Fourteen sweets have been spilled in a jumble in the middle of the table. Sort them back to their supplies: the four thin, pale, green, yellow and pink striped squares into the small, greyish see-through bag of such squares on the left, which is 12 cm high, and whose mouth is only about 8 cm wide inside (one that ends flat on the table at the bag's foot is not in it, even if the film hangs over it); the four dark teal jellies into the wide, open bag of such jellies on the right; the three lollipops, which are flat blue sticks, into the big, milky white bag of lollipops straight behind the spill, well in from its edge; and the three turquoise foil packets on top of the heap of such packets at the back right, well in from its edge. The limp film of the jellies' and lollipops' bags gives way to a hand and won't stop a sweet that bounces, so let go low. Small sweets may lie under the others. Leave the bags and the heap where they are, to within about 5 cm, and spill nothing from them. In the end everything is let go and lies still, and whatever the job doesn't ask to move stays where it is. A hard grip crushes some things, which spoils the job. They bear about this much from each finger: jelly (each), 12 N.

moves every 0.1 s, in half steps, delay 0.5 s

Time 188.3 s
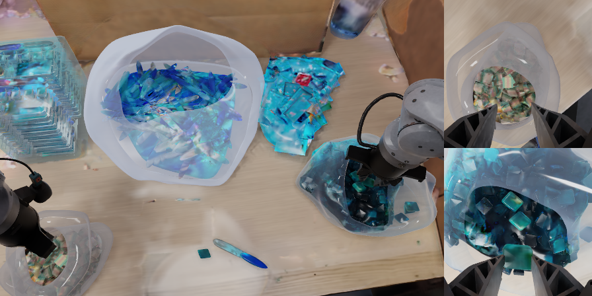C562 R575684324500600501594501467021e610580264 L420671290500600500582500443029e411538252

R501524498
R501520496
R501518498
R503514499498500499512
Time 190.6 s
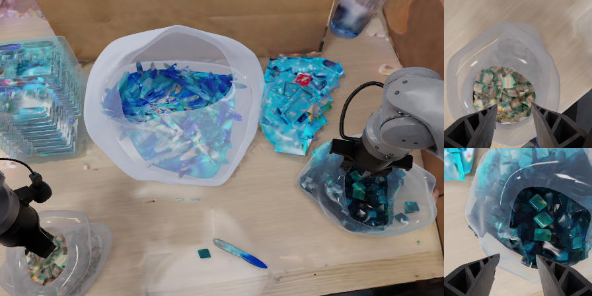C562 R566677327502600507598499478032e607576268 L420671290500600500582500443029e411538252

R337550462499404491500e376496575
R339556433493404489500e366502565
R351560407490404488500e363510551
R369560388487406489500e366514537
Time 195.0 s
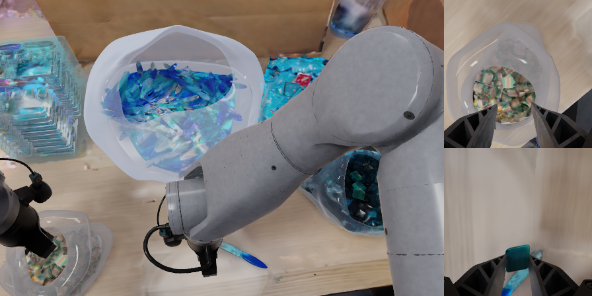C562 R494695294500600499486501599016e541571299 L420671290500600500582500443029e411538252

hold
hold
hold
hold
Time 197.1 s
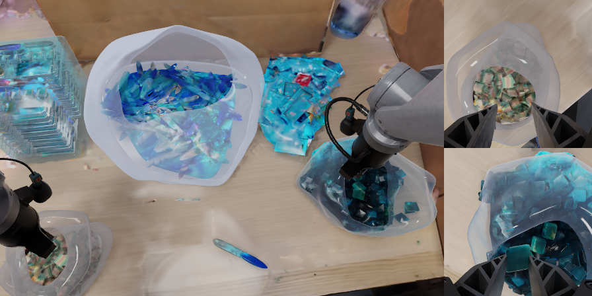C562 R569680327500600499576500565016e589557281 L420671290500600500582500443029e411538252

hold
hold
R500512500
R500524500
R499530497
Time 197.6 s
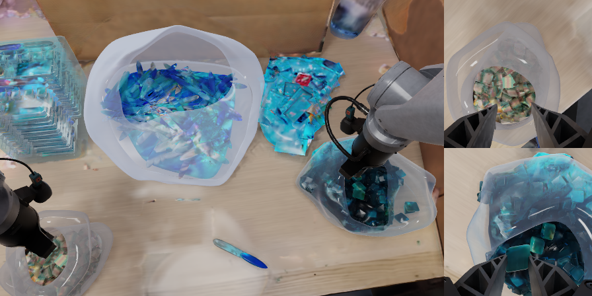C562 R569680328500600500576500565016e589557281 L420671290500600500582500443029e411538252

R499532497
R499522497
R501522498
R499524502
R501530498
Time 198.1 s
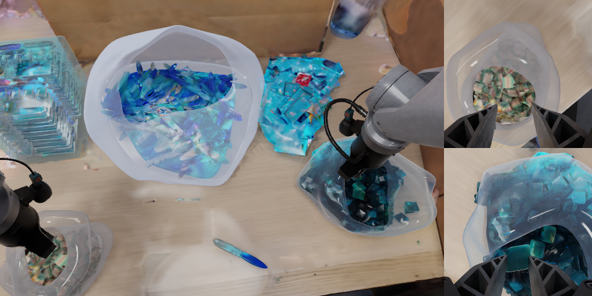C562 R569683328500600500577500564016e589559282 L420671290500600500582500443029e411538252

R499532497
R499522497
R499516497
R500516500
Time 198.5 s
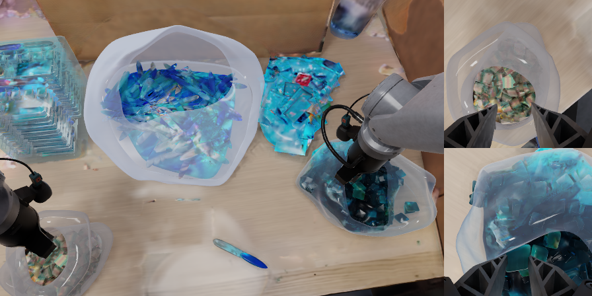C562 R569688328500600500577500564016e588562284 L420671290500600500582500443029e411538252

R500514500500498500514
R500508500500498500514
R494462498500500500509
R491420496
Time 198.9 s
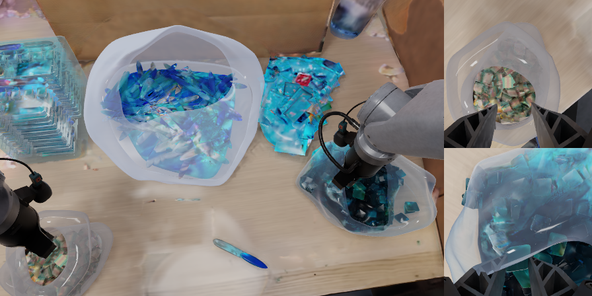C562 R569693328500600500577500564016e587565286 L420671290500600500582500443029e411538252

R471400498
R455404494
R468442494
R487478499
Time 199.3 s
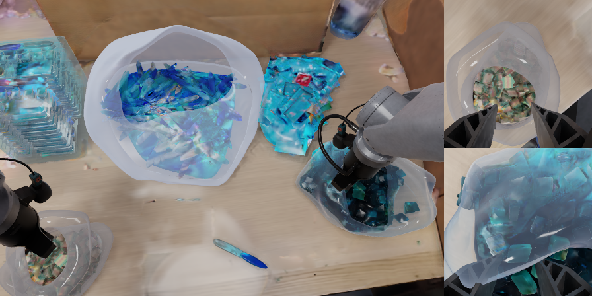C562 R569694328500600500576500565029e587565286 L420671290500600500582500443029e411538252

hold
hold
hold
hold
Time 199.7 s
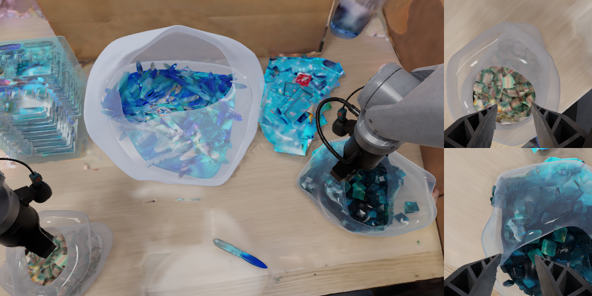C562 R563678326500600500577500564030e589556281 L420671290500600500582500443029e411538252

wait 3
R487506501501496498500e490500509
R451524499503486497500e465506530
R399552483504474495500e430516555
R355578454500466494500e397532574
R325596415497460497500e376550579
R316602375494460500500e369566570
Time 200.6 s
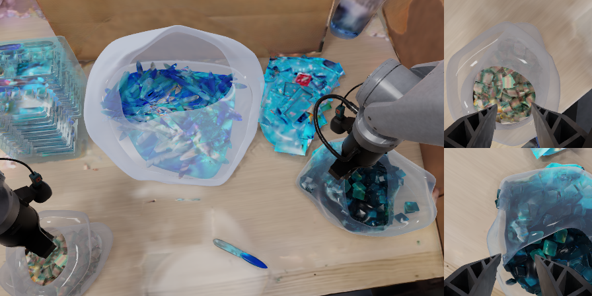C562 R562676326500600500576499565030e587555281 L420671290500600500582500443029e411538252

R331594348490464503500e375574553
R363574352490472505500e397570534
R416546394492482503500e433548518
R464520448495492502500e470522506
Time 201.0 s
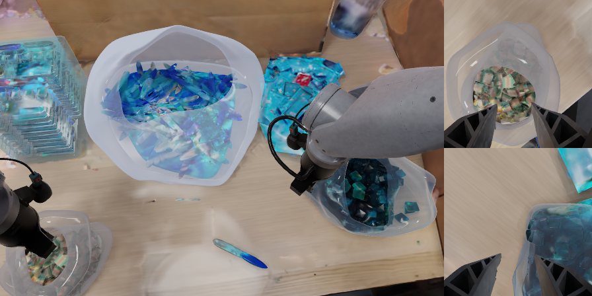C562 R541687323503600505565494576030e574558290 L420671290500600500582500443029e411538252

R490506486
R497500497
R497500497
R497500497
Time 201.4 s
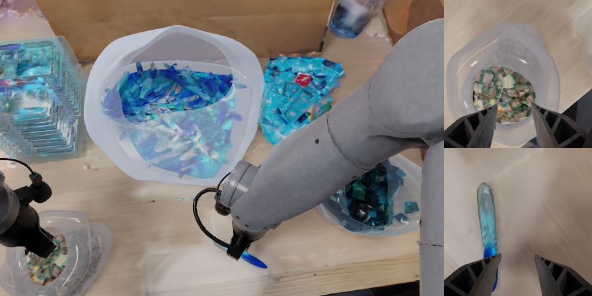C562 R512702298501600502548498588030e553570299 L420671290500600500582500443029e411538252

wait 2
R499510497
R501518496
R503522499
R504522500
R502522501
R504524501
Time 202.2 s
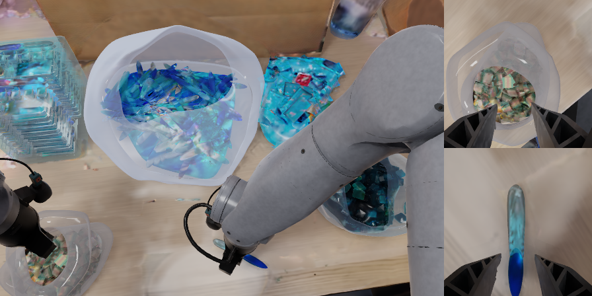C562 R509704294500600500546500589030e550572300 L420671290500600500582500443029e411538252

R503518503
R504512501
R501506503500502500494
R501504503500502500494
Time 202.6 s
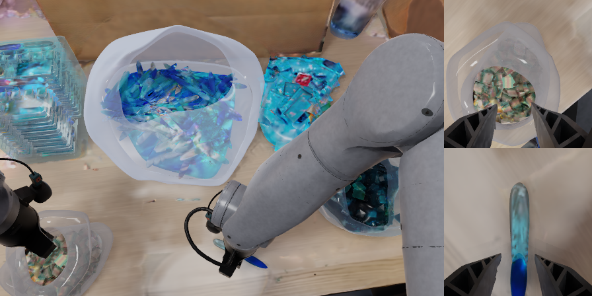C562 R509708293500600500546500589030e549575301 L420671290500600500582500443029e411538252

R501502503500502500487
R501500503500500500487
R501500503501500498489
R503500503501500498492
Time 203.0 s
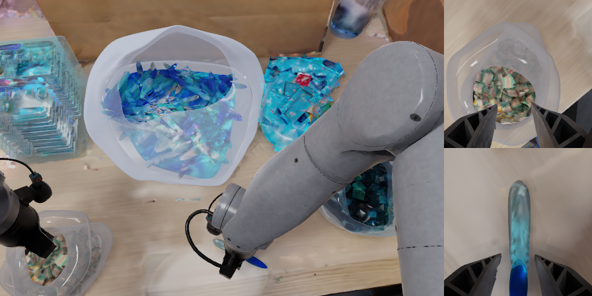C562 R509710293500600500546500589029e548578301 L420671290500600500582500443029e411538252

R501500503500500500493
R501500503500500500495
R501500503500500500504
R500454504
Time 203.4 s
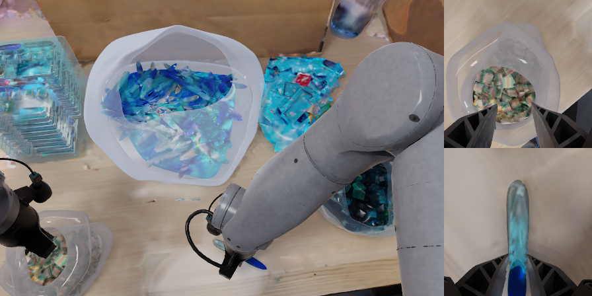C562 R509711293500600500547500588015e548578301 L420671290500600500582500443029e411538252

R500408506
R485388529
R475392548
R481436538
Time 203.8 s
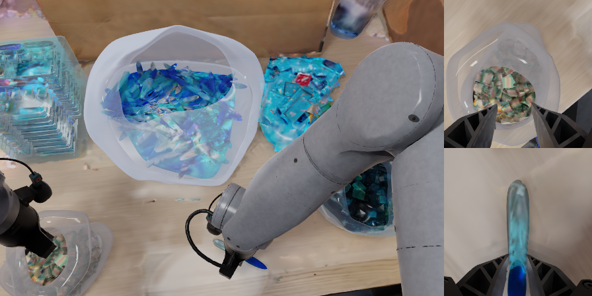C562 R509711293500600500547500588014e549577301 L420671290500600500582500443029e411538252

R489476517
hold
hold
hold
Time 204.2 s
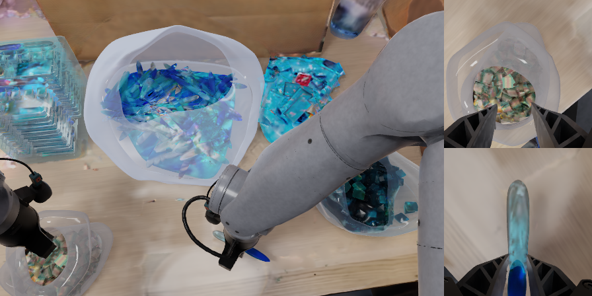C562 R509695296501600499547501588014e551566299 L420671290500600500582500443029e411538252

hold
R495500507502500501500e498500499
R484504530507496505500e495506502
R468508561514492508500e487514506
R454512587518488509500e482522508
R444514609524484511500e475530510
R435512627527480512500e470536510
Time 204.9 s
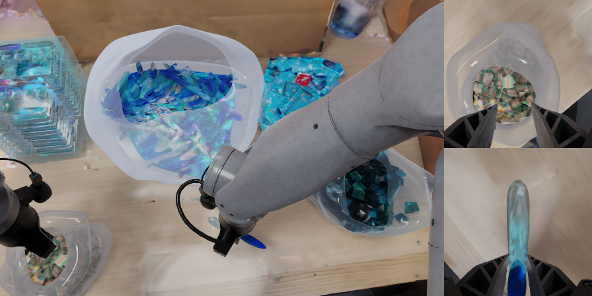C562 R507690300500600500547500588014e552561297 L420671290500600500582500443029e411538252

R431508632530476511500e468540511
R429504638533474510500e466544511
R432500635531474508500e465548508
R434494629532472506500e464550506
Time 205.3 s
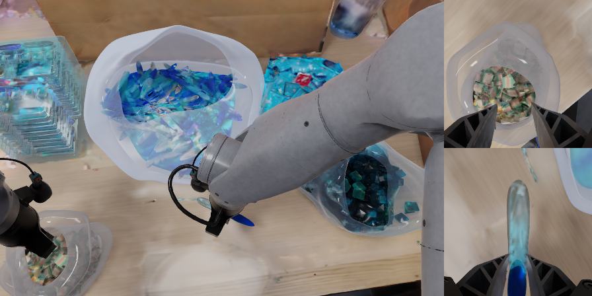C562 R500691314494599511541493591014e550564298 L420671290500600500582500443029e411538252

R439490622531472503500e464548504
R448488609529472498500e465548502
R457486597527476495500e467546498
R465486581524478494500e471542498
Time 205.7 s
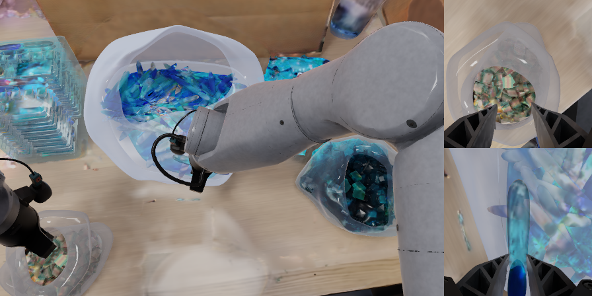C562 R487691342483594530525474593014e544572300 L420671290500600500582500443029e411538252

R473488565520482493500e474538496
R481490551515486493500e478530496
R487494536513490494500e484524496
R492498521508494497500e490516498
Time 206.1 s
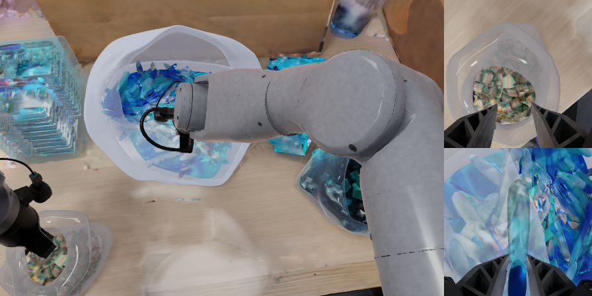C562 R476688367475585546507454589014e538581300 L420671290500600500582500443029e411538252

R494504504e494508498
R496504499
R499504497
R499504497
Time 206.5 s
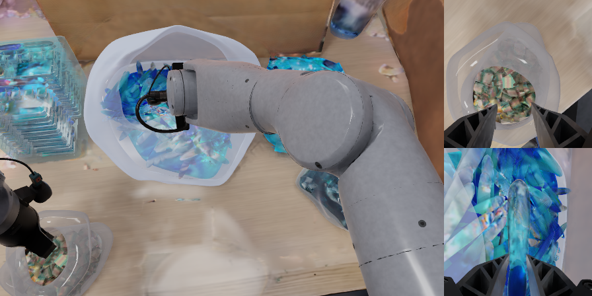C562 R472685380473580554493442581014e533587300 L420671290500600500582500443029e411538252

R499504497
hold
hold
hold
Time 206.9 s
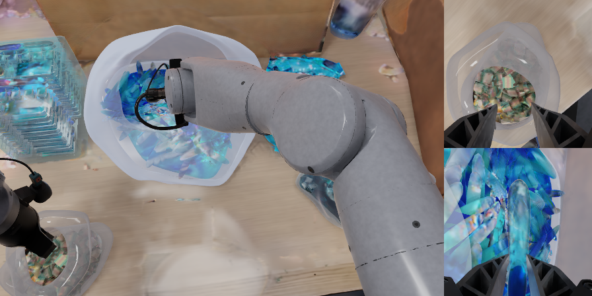C562 R471684382473579556492441580014e532588300 L420671290500600500582500443029e411538252

hold
R500512500
R500524500
R501532498
R501532498
R501532498
R501532498
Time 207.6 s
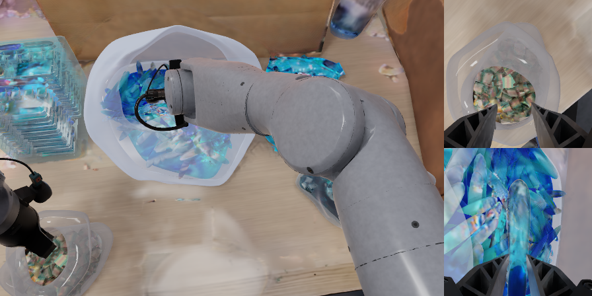C562 R471685382473579555491441580014e532589299 L420671290500600500582500443029e411538252

R499532497
R499524497
R499520497
R500518500
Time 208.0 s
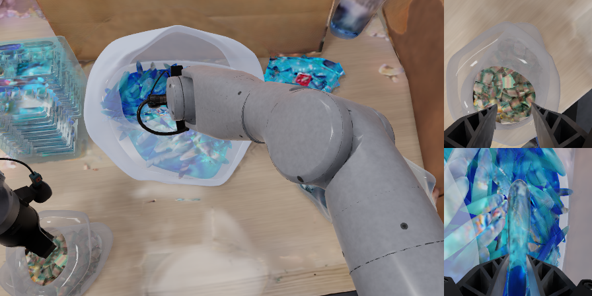C562 R471690382473579555492441580014e530594299 L420671290500600500582500443029e411538252

R500514500500500500516
R501510498500500500516
R503466493500500500511
R502420488
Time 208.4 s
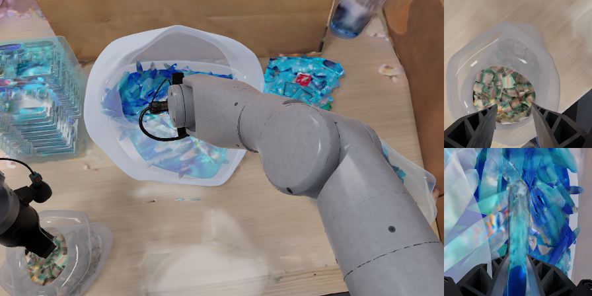C562 R471696381473579555492441580014e529599298 L420671290500600500582500443029e411538252

R508396473
R512400457
R514414439
R515414437
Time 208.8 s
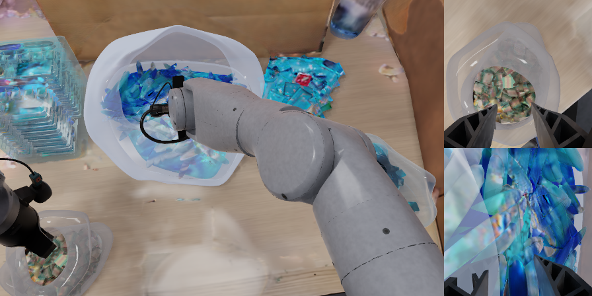C562 R471697381473579555491441580028e529599297 L420671290500600500582500443029e411538252

R517416434500498500540
R515416433500498500540
R508446462501500503528
R502476490501500503509
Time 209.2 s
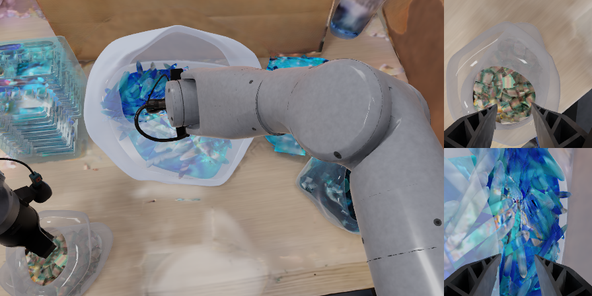C562 R472682373473579555491441580029e537581300 L420671290500600500582500443029e411538252

R502494501
R500496500
hold
hold
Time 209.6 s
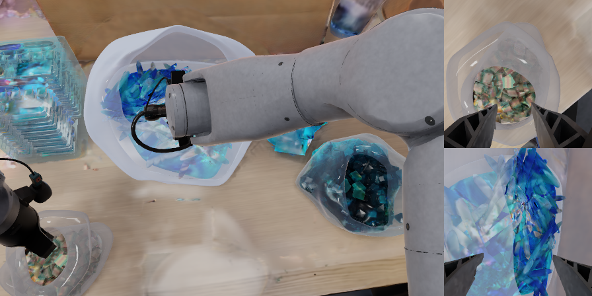C562 R475667360473579555491441580065e546566299 L420671290500600500582500443029e411538252

hold
hold
hold
hold
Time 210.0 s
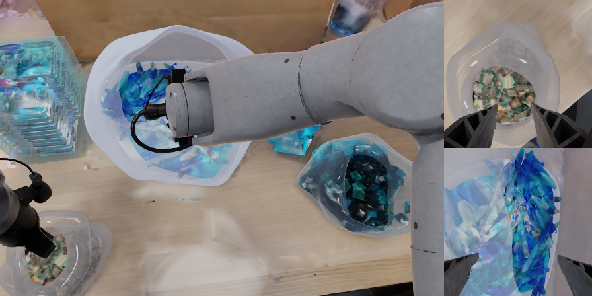C562 R475666360472579555491441580070e547564298 L420671290500600500582500443029e411538252

hold
hold
hold
hold
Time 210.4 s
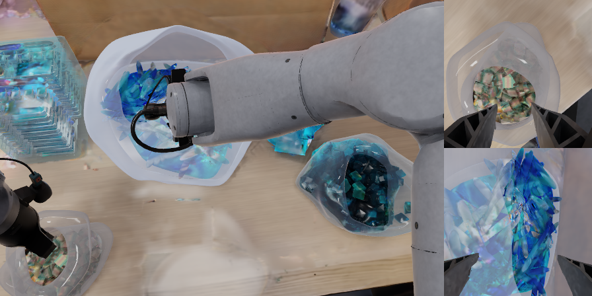C562 R475666360472579555491441580070e547564298 L420671290500600500582500443029e411538252

hold
hold
hold
hold
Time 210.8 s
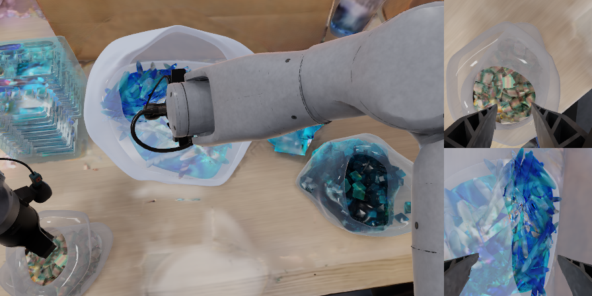C562 R475666360472579555491441580070e547564298 L420671290500600500582500443029e411538252

hold
hold
hold
hold
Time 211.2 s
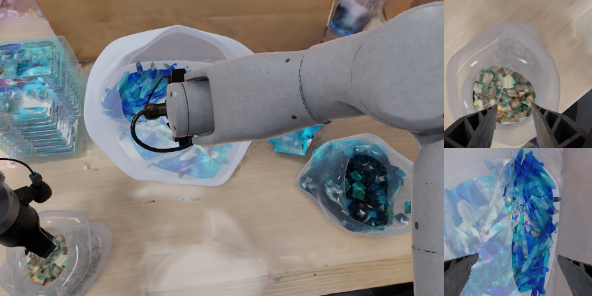C562 R475666360472579555491441580070e547564298 L420671290500600500582500443029e411538252

done
